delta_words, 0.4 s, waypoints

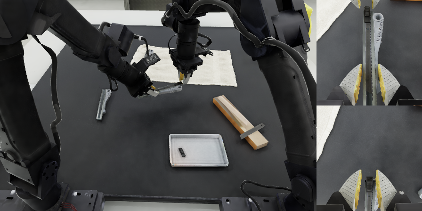R 85 426 578, -1 100 -1, 44 0 -90, 18. L -15 433 526, 61 74 28, 42 0 -91, 22. Camera 509, 0 69 73, 100 0 0

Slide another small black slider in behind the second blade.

R right 7 up 1 tipaway 0 open 1 L right 0 tipaway 0 close 22
